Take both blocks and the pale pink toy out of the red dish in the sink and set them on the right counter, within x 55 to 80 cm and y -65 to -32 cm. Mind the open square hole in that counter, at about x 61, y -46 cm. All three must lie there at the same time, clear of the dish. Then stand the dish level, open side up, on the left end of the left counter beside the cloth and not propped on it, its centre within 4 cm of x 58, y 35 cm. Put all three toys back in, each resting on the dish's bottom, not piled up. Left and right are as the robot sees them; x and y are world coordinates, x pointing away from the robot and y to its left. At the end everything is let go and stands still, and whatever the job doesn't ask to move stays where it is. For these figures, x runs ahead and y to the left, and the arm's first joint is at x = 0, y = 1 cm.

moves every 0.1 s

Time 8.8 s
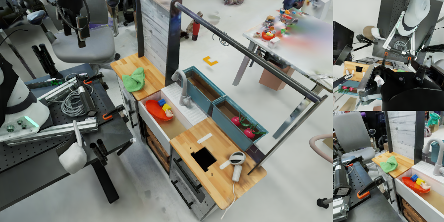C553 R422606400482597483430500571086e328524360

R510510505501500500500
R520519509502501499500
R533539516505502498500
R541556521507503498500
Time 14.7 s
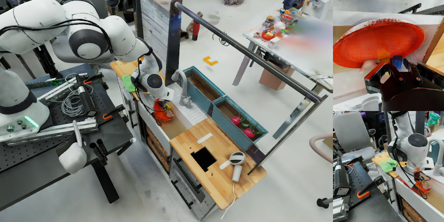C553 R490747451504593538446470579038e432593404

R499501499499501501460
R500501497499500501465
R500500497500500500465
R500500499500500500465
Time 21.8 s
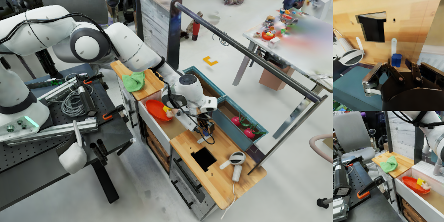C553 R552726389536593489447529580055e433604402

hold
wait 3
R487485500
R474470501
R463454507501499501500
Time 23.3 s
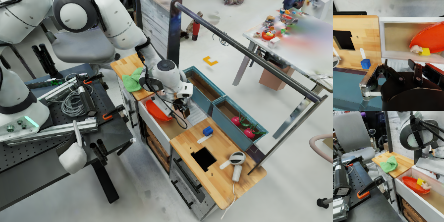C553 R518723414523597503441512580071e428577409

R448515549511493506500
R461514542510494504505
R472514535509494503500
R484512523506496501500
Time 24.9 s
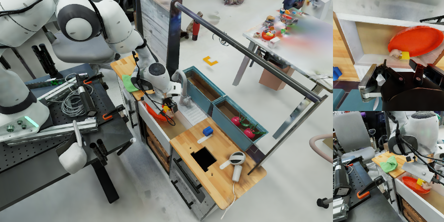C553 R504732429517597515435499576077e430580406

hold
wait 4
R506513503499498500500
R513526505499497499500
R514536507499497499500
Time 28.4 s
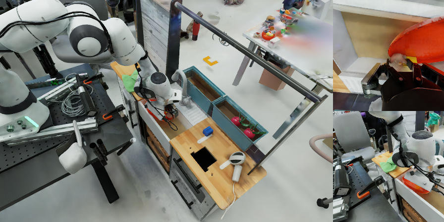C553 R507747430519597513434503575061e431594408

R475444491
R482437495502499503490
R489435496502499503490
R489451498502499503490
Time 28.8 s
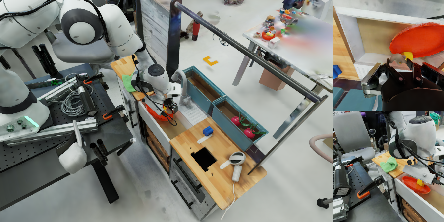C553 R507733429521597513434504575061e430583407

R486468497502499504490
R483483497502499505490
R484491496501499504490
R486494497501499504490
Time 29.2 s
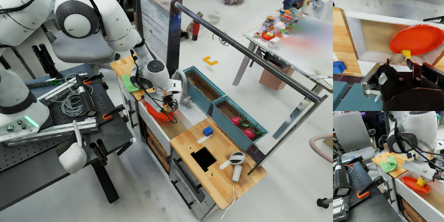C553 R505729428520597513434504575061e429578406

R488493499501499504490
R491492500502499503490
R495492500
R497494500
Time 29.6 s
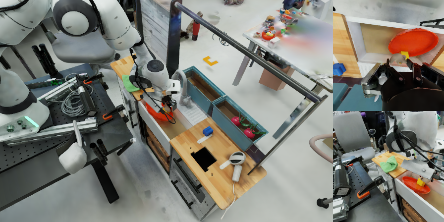C553 R503728428517598514434501575061e429575405

R498497501
R499500502
R500502502
R501503502
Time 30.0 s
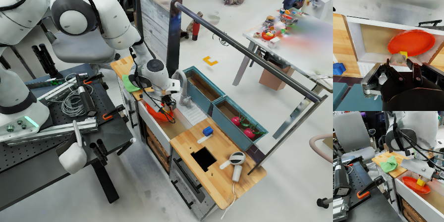C553 R502727428517598515433500574061e428574404

R502502501
R502502500
R502502500
R502502500
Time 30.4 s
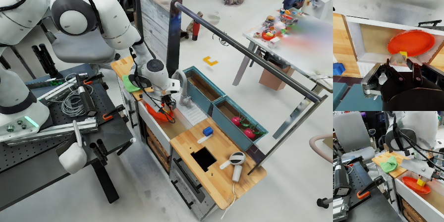C553 R502727428516598515433500574061e428574404

R502502500
R502502500
R510501493499501500490
R518499485498502500490
R533495470497504501490
R545492457496505503490
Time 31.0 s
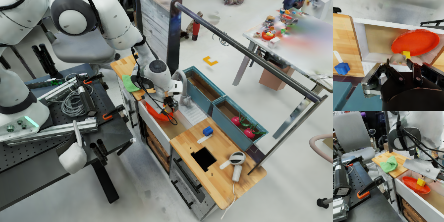C553 R507725423516598513434501575061e429574403

R556490447495507503490
R562489441494508504490
R565490440494508504490
R567492439494509504490
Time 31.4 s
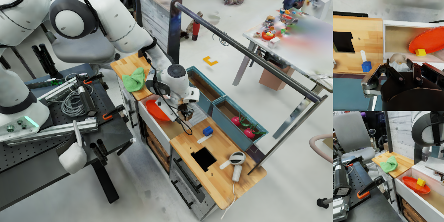C553 R523719405513599509439501579061e431577399

R567494438493509503490
R566496437493509503490
R556509448493508503490
R547522458493507502490
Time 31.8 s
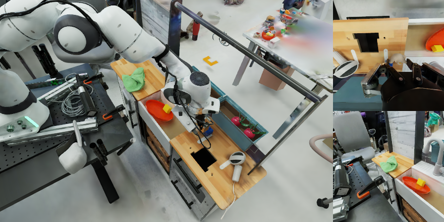C553 R540716386510599505445502584061e435587392

R528531475494505501490
R512535489495503500490
R503530498496502500490
R500522502496502500490
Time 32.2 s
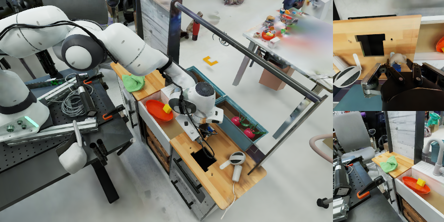C553 R542725381509600503447502585061e436598389

R501512502496502499490
R500506502496502499490
R501503502496502499490
R501502502496502499490
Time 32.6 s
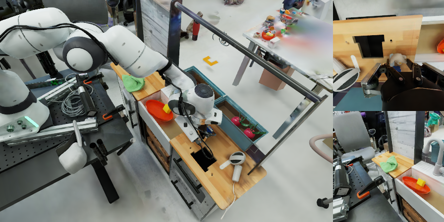C553 R541727381508600503446502584061e436599389

R502502502497502499490
R502502501497502499490
R502502501496502499520
R502502501496502499520
R501502501497502499520
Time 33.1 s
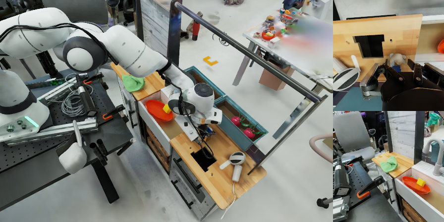C553 R542727382509600501447504585073e436599389

R501502501498501499512
hold
R500500497
R499499497
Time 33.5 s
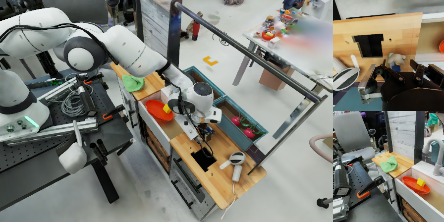C553 R542727382510600500448505585081e436600390

R499499498
R499499498
hold
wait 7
R489483501
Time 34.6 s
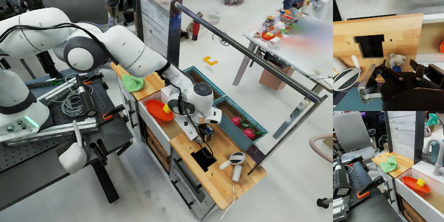C553 R542727381510600500448506585081e436598390

R479466501
R472451508
R468440516502499501500
R458457535504498500500
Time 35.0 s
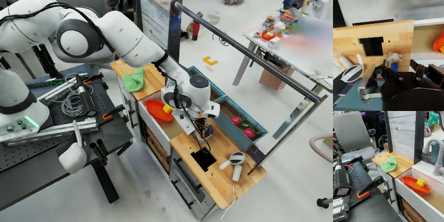C553 R538717383512599499449507586081e434587393

R448478551506498499500
R443504563508498499495
R443520568508498498495
R446525567508498497494
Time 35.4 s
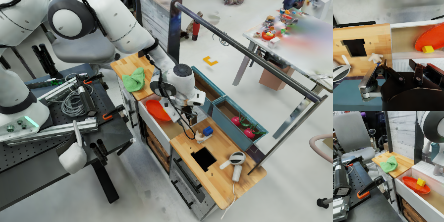C553 R524718402514599505449503586075e431576399

R450524565508498497500
R452521564508498497500
R455519564508498497500
R459518562508499496500
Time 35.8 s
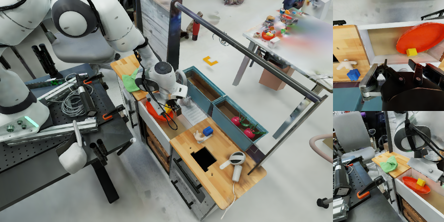C553 R508726422516598512448498585073e429576404

R463520560508499496500
R472522550506499497495
R481525540505499497495
R492523524504500498500
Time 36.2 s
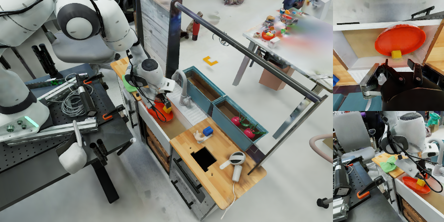C553 R497732438519597517447495585067e429579407

R499521513503501498500
R506515506503501499500
R510509504503501499500
R513505503503501499500
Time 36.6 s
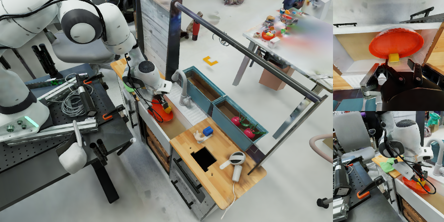C553 R494736440519597517447495585068e430582407

R513503504503501499500
R513503504503501499500
R512503503503501499500
R510503503
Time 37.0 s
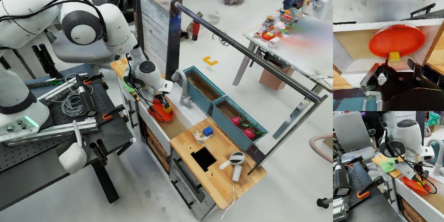C553 R496736440520596518447495585068e430583407

R507503501
R503503501
R500502501
R498500502
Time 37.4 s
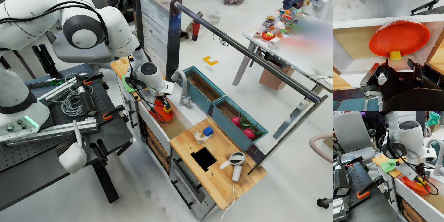C553 R498737440520596520448494585068e431584405

R498499502
R499498501
R499498500
R499498499
R499498499
R499498499
R499498499
R499498499
R505511503497501500500
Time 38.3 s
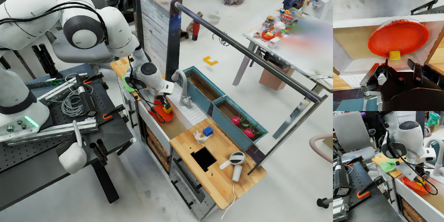C553 R498737441520596520448494585068e431585406

R512523507496502500500
R514534510495503499500
R515542512496504499500
R510541509497503499500
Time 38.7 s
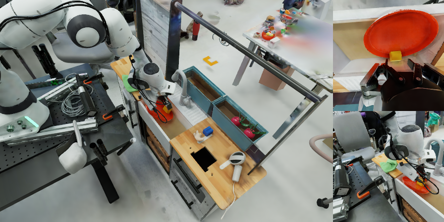C553 R500743443520597516448497585068e429591412

R508536505498503499500
R506528501499503499500
R506521500
R504514499
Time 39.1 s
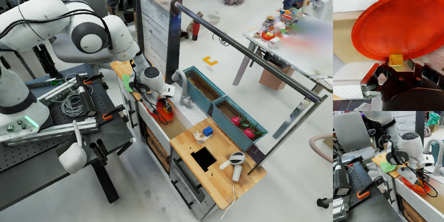C553 R500750444521597515448498585068e428598415

R502510499
R502508499
R502506499
R502506499
R502506499
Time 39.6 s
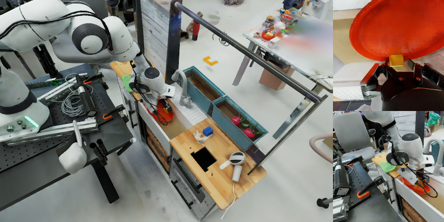C553 R500751444521597515448498585068e428599415

R501506499
R501506499
R501505499500501499460
R502503500500500499460
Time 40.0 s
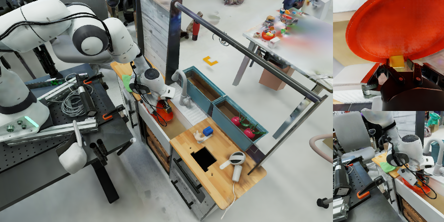C553 R500752444521597515450498587059e428600415

R502501500500500499460
R502499500500500499460
R501499500500500499460
R501499500500499499460
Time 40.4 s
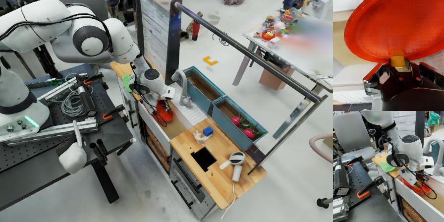C553 R500753444521597515450498587050e428601415

R501499500500499499460
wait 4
R493484496
R484469492
R479453489
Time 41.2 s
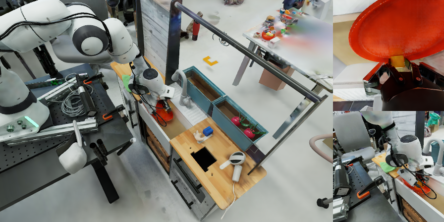C553 R500751443524596514451500587050e428598414

R474440489
R479434491501498503490
R485432493501497504490
R485448495500497504490
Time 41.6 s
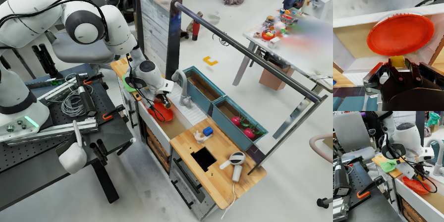C553 R500736442525596514452500588050e428586413

R483465495500497504490
R481481493500498504490
R481490493499498504490
R484493494500498504490
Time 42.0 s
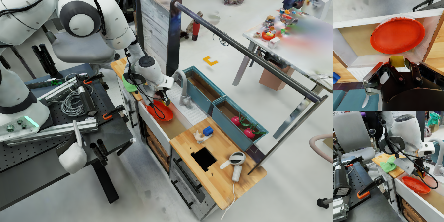C553 R499732441524596514451500587050e427580412

R487492495500498504490
R490491497500498503490
R493492498
R496494498
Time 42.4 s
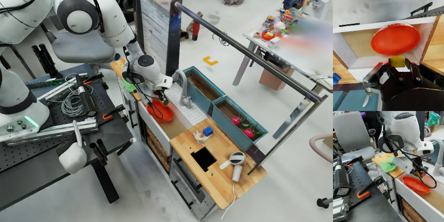C553 R496730440522597514450498587050e427577412

R498498499
hold
R501503501
R501503501
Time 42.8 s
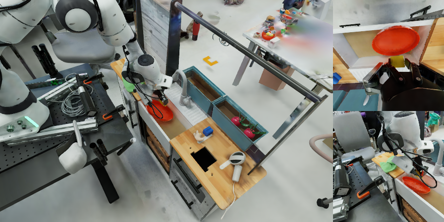C553 R495729440521597514449498586050e426576411

R502503502
R502503502
R502503502
R502503502
R502503502
R502503502
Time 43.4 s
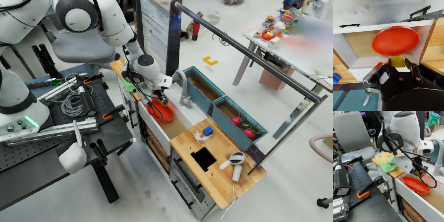C553 R495729440521597514450498586050e426576411

R502502502
R503502501
R503502501
R503501500
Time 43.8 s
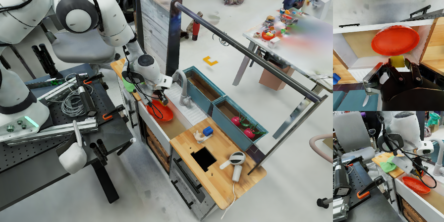C553 R495730440521597514450498586050e426576411

R502501500
hold
hold
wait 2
R504496490498498501490
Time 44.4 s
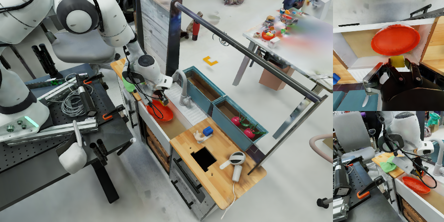C553 R496730440521597514450498586050e427577411

R507494480496495502490
R516490461491490504490
R522485447487485506490
R529480435484482508490
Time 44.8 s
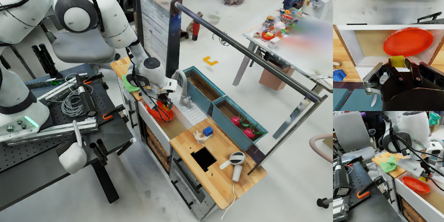C553 R501729429517598509442503581050e427576410

R532476430482480510490
R534476428482479511490
R535477427481478511490
R536480427481479512490
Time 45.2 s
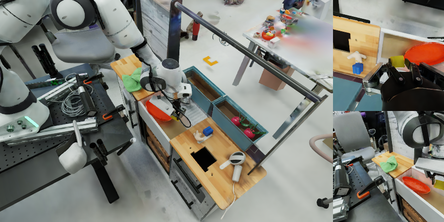C553 R512723406508600494425510566050e428576408

R539484426482479513490
R543492425482480513490
R548499422482480514490
R542512431484483512490
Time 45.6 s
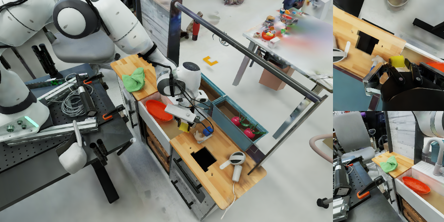C553 R524718385497598479412508547050e431583402

R535522442486486510490
R520528464490490506490
R508528480492494503490
R500521492494497502490
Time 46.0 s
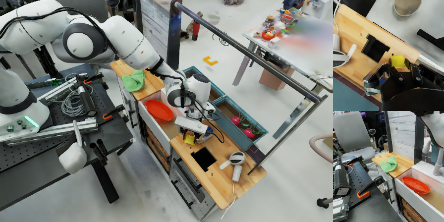C553 R529727374494596473408505538050e435596396

R498513496495498501490
R497504497495499500490
R496499497496499500490
R496499496496500500490
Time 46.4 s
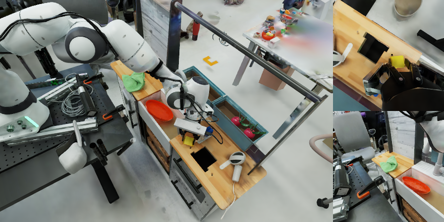C553 R528729374493596472407504537050e435598396

R496499496496500500490
R496499496496500500490
R496498496496500500490
R496498496496500500520
R496498496496500500520
R497498496497501500520
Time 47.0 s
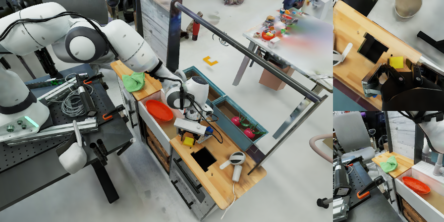C553 R527730373493595470407504536062e435598397

R498498497498501499512
R501497498
R501497499
R501497500
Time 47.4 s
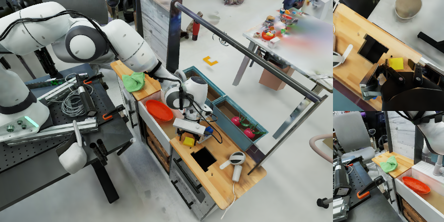C553 R527730372494595469407506536070e435598397

R500497501
R500497501
R500497501
R499498501
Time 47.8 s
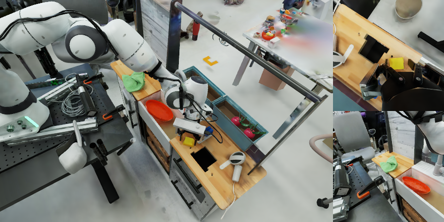C553 R527729372494595469407506537070e435598397

R499498501
hold
hold
hold
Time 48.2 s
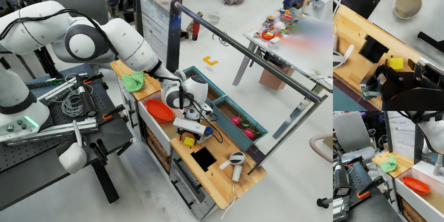C553 R527729372494595469407506537070e435597398

hold
hold
R491485504
R483469508
R482453516500504500500
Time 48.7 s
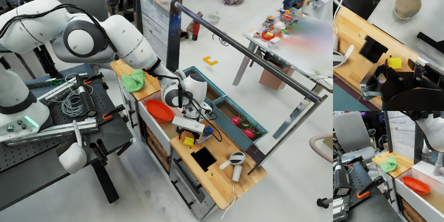C553 R526726374494595469407506537070e434593399

R483443522501509500500
R479452525502519499495
R472467525503529500495
R468484524504535500493
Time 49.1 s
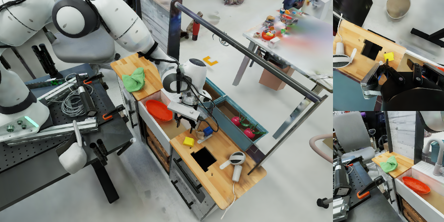C553 R521712382490596472416507553064e431580403

R469496523505538499500
R471501522504539499492
R472503523504539499500
R473501524504540500493
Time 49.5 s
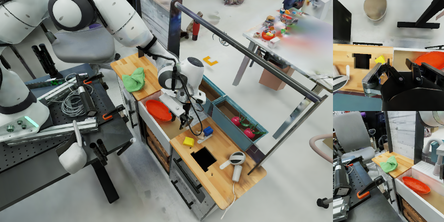C553 R512713389483597481442505582056e429576405

R473500525504540500500
R473498526504540501493
R473498527503540501500
R473498528503540503493
